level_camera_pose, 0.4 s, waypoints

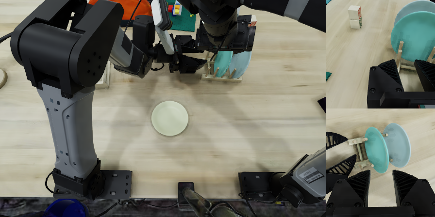R 162 378 316, 38 86 34, 91 -30 -27, 40. L 121 469 367, 97 21 14, 14 -1 -99, 37. Camera 530, -1 93 36, 100 1 0
R541595329538586534591470473040 L530617342597521514514499401037

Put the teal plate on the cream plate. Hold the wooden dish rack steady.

R544601331539585534591467476038 L534620344596522515516497401035
